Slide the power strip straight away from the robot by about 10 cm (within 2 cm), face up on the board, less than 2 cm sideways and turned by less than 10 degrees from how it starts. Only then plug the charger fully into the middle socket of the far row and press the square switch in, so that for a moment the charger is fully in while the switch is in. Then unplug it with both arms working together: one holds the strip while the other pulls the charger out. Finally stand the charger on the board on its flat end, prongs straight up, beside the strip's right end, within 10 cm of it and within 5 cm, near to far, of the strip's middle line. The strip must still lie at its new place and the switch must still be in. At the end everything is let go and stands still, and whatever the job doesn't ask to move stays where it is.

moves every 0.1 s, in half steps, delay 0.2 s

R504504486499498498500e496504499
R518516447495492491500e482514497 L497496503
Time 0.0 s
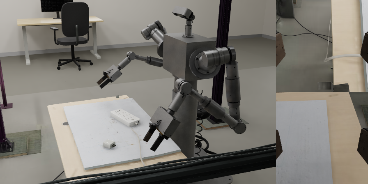C520 R433677776426561473467502594078e572656825 L514677570447582480464500593078e624670604

R536530402491486482500e464526492 L497496503
R555536366490482474500e449538488 L499496502
R579538340493476469500e432546482 L499496502
R598534341499474469500e425544478
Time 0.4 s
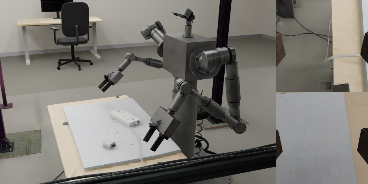C520 R440684758437569464460512591078e566660823 L514677570447582480464500593078e624670604

R615530350506474469500e418544474
R626524366513472473500e410542468
R622520396519474480500e407538466
R613516428525478487500e407532464
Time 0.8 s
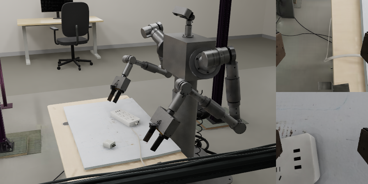C520 R465691726463582456447520582078e549669818 L514677570447582480464500593078e624670604

R596512458527484494500e408524464
R574508481527490501500e417518466
R551506498526492503500e430512468
R532500503518496505500e449506475
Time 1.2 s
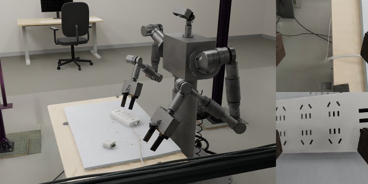C520 R486695716474592469439509579078e533674811 L514677570447582480464500593078e624670604

R516498504510498505500e469504486
R505498503e486502494
hold
hold
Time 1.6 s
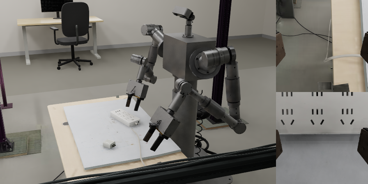C520 R490695716473593477437501577078e525676808 L514677570447582480464500593078e624670604

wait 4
L484504523502508499500e491502498
L441518592504530501500e470508496
L396528682507558502500e442514494
L381532761509582502500e414518491
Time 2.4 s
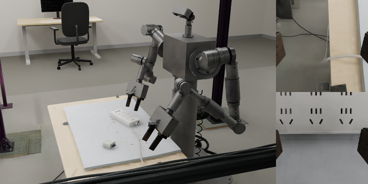C520 R490695717473593477437500578078e525676808 L509679577445582486473499596078e619671604

L400528812505596503500e394518495
L445524824501598504500e392512500
L492526812497594503500e393506504
L528526765492584502500e404500507
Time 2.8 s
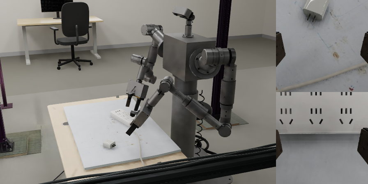C520 R490695717473593477437500578078e525676808 L489686640449582527539495592078e602674603

L540526690490564503500e423496508
L533518613494540502500e454496505
L514506542498514501500e482498503
L500500508
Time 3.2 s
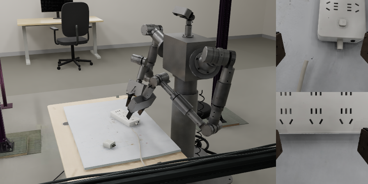C520 R490695717473593477437500578078e525676808 L496691683465583544577499563078e587674604

hold
hold
hold
R505508503503500495500 L504512499494500495460
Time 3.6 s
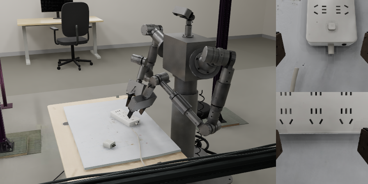C520 R490695717473593477437500578078e525676808 L496691683465583544578499563078e585674604

R508516506506500492500 L508524500489500491460
R509518508508500491500 L509526502487502491460
R507514504507500494500 L505520503490502493460
R507514504505500494500 L504520501490500493471
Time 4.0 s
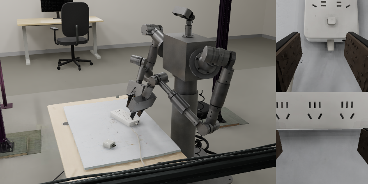C520 R492698718476595481437500578078e525676807 L497695683469587539578500563028e583674606

R508516506506500492500 L507524502489500491493
R509518508506500492500 L509526502487500491500e469494501
R506512505505500494500 L507520502490500493500e471494494
R502518501 L500520500
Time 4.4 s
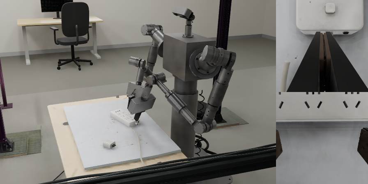C520 R493701719481597485437500578078e525676806 L499700684475592531578500563000e579673607

R499524498 L498526501
R498528501 L498528499
R498516501 L499518498
R491510496 L489510499
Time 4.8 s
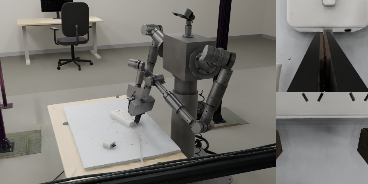C520 R493706719482597486437500578078e526676806 L499705684477593529578500563000e576673607

R481508493 L479508498
R476504490 L474504495e478494488
R474500489 L473500491e477494486
R474500489 L471502487
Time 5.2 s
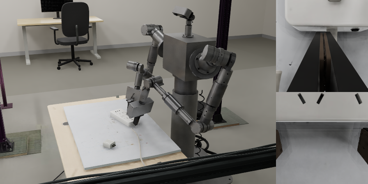C520 R490708718483598486438500578078e525676806 L496706684477593530578499562000e575672606

R474500491 L474500491
R472500489 L473500491
R472500489 L473498491
R474498489 L474498491
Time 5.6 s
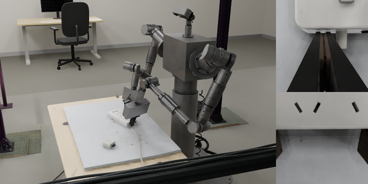C520 R485708717483598487437500578078e521676804 L490707681477593529578500563000e571671605

R474498489 L474500491
R474500489 L472500489
R474500489 L472500489
R472498489 L473498491
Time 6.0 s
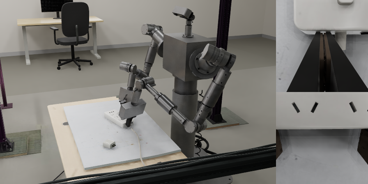C520 R479708714483598487437500578078e518676801 L484707679477593529578500563000e567670604

R474498489 L474498491
R474500489 L473500491
R472500489 L473500491
R472500489 L473498491
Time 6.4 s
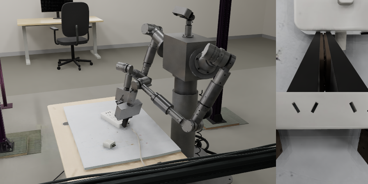C520 R474708712483598487437500578078e515676798 L479707677477593529578500563000e563669604

R474500489 L474498491
R474498489 L472500489
R474498489 L473500491
R498468499 L501470496
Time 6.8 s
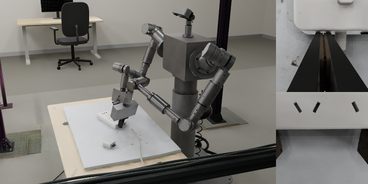C520 R469708710483598486438500578078e511675796 L473707675477593529578500563000e560668603

R521440508 L528440502
R521430492493494506500 L537430471503496503500
R511432472485488513500 L538432437506494507500
R508430469483484513500 L542436421506492507500
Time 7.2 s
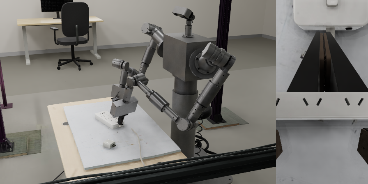C520 R470698710481597485436500577078e509675793 L476696673476592530578500563000e560667601

R510430470483484513500 L544436421506490505500
R510430468484486515500 L542436421506490505500
R508432469484486515500 L542434423506492507500
R508432469483486513500 L541436426506492507500
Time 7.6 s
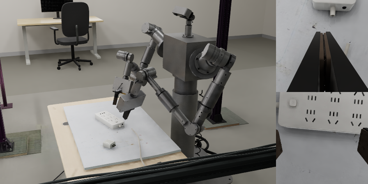C520 R472683703474592470428502570078e507674791 L485682656469590532573501568000e568669594

R510430468483486513500 L542434423507492504500
R510430468484486515500 L542434423507492504500
R510430470484484515500 L542432423506492507500
R510430470483484513500 L542434421506492507500
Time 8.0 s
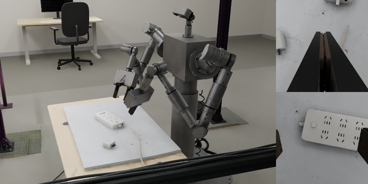C520 R473669696469584456421502562078e504673789 L494667640464586535569500572000e574669587

R510430468483486513500 L541434424506490507500
R510428468484486515500 L541432424506490505500
R510428468484486515500 L541430424506492505500e490486465
R505460482492492509500 L521460457504496505500
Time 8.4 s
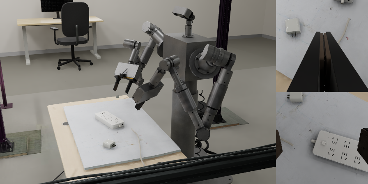C520 R476654690466575443415501552078e500672785 L503653624458583536564499577000e577669582

R503490495 L504490486
R500500500
hold
hold
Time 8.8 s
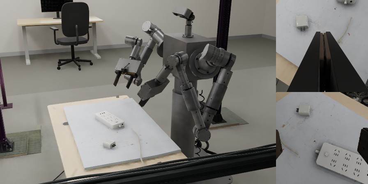C520 R476648687465571439413500549078e498671783 L506648618455582536563500578000e574667578

L500500500493500491540
L502500499487500483540
L500498500485502484540
L498498501485502484540
L500498500485500484527
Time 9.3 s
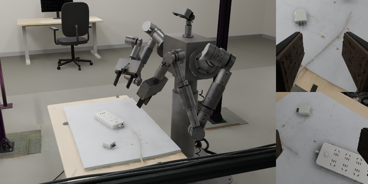C520 R476648687465571439413500549078e498671783 L506648618463588531563499578051e566664577

L500498500485502484506
L500498500485502484500
L499498498485500484500e449460481
L500498500485500484500e454456471
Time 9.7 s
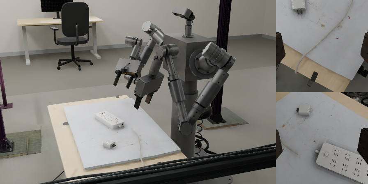C520 R476648687465571439413499549078e498671783 L506648618476595521563499578078e554658576

L499498496484502482500
L499498498491502490500
Le493490491
Le499494490
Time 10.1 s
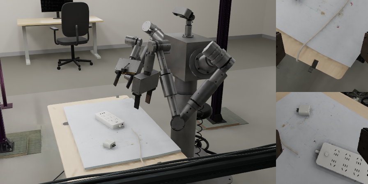C520 R476648687465571439413499549078e498671783 L506648618487598512563499577078e546652574

hold
hold
L493504506e496496499
L473516522500500494500e491488496
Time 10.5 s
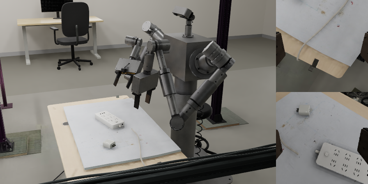C520 R476648687465571439413499549078e498671783 L506648618487598512563499577078e545650573

L450536542499502490500e481480493
L430556553499500488500e474472491
L418576555498496486500e471466487
L408596543496492487500e469460488
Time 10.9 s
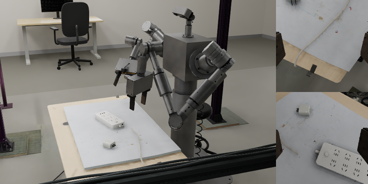C520 R476648687465571439413499549078e498671783 L497656626493599512563495577078e542647572

L403610524492488488500e469458488
L402618501490484493500e468458490
L407612479489482497500e474462491
L419598463489484499500e477468494
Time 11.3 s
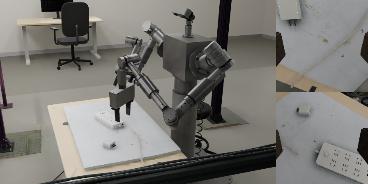C520 R476648687465571439413499549078e498671783 L477678632501600507556493583078e536640570

L437572462490488501500e482476497
L463544471492492502500e491484496
L486516487e497494497
L497502497
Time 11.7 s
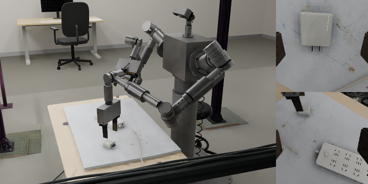C520 R476648687465571439413499549078e498671783 L464695626500600501548499588078e533634569

hold
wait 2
L498526501500504500500e505508503
L498576501500510500500e514522506
L501588498500512500500e517526508
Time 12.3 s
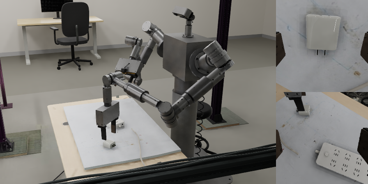C520 R476648687465571439413499549078e498671783 L463696625499600500549500587078e533635569

L506548498e509514504
L502512499
hold
hold
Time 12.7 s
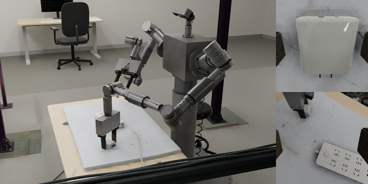C520 R476648687465571439413499549078e498671783 L463708625500600500554500584078e535637569

hold
L500500500500500500460
L500500500500500500460
L500500500500500500460
L500500500500500500460
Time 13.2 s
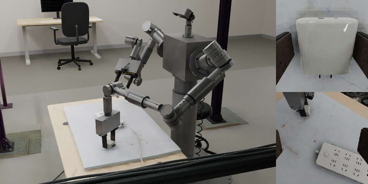C520 R476648687465571439413499549078e498671783 L463708625500600500554500584047e535637569

L500500500500500500460
L500500500500500500460
L500500500500538500490
L500500500499576498490
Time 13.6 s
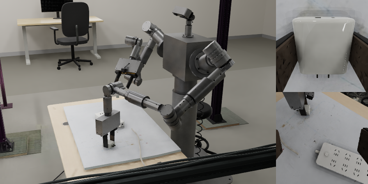C520 R476648687465571439413499549078e498671783 L463708625500600500554500584047e534637569

L499498498500584500490
L500498500500584500490
L499500498500584500490
L498500499500584500490
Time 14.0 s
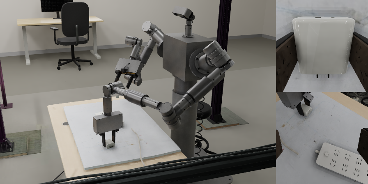C520 R476648687465571439413499549078e498671783 L463708625500600500593500538047e533633567

L499500498500546500490
L500500500500510500490
L500500500
hold
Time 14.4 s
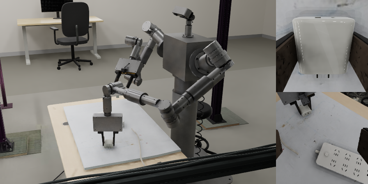C520 R476648687465571439413499549078e498671783 L463708625500600500600500501047e532631566

L500500500500500500532
L500500500500500500532
L500500500500500500524
hold
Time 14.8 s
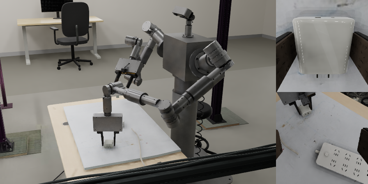C520 R476648687465571439413499549078e498671783 L463708625500600500600500501077e532631566

hold
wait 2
L502460499
L500420500
L514422469500484500500
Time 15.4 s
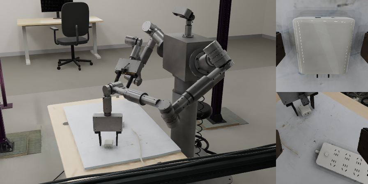C520 R476648687465571439413499549078e498671783 L464705625501600501600499501078e532629564

L532440439500466500500
L541448426498462501500
L542450428500462500500
L542450428500462500500
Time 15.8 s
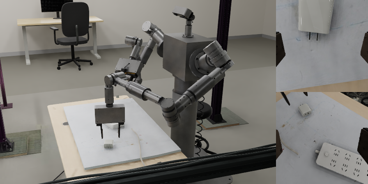C520 R476648687465571439413499549078e498671783 L468690616500600500598500520078e536625556

L543450425500462500500
L544450427500464500500
L542450428500462500500
L542450428500462500500
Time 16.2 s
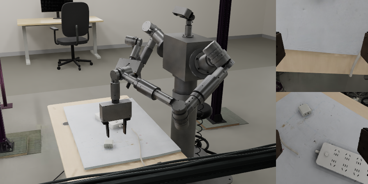C520 R476648687465571439413499549078e498671783 L477680601500600501588500547078e547623545

L543448425500462500500
L525472455500478500500
L507494488
hold
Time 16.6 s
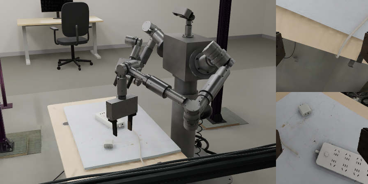C520 R476648687465571439413499549078e498671783 L485670587499600500574500567078e555620538

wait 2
R498502494500498500500e500500500
R496508478500494500500e499500496
R491516455502488499500e497498490
R486526437504482499500e495496483
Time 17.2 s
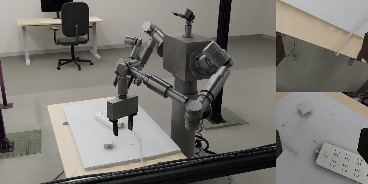C520 R476649686466571438412499547078e498671782 L485670587499600500574500567078e556619537

R483536420504478499500e493494481
R482546409502476499500e491492477
R482554401502474499500e493492475
R483562399501474498500e492490471
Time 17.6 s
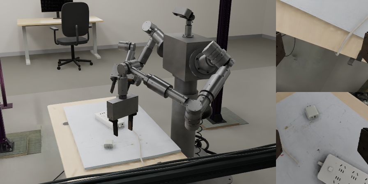C520 R472657669476573435406499533078e497669778 L485670587499600500574500567078e556619537

R483566397499476498500e491488469
R482572401498478499500e491488469
R484574409498478499500e493488469
R485576419498482499500e493488469
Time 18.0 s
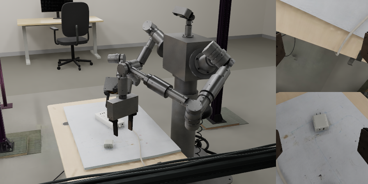C520 R468671648489573432401499515078e495667772 L485670587499600500574500567078e556619537

R485574427498486499500e494488471
R485570440498488499500e495488474
R486562452498492499500e496490478
R489552462498494499500e495492483
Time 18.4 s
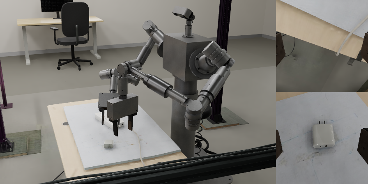C520 R465687633498572430400500503078e494665767 L485670587499600500574500567078e556619537

R493538475e496494487
R496522485e498496492
R498508494e499498496
hold
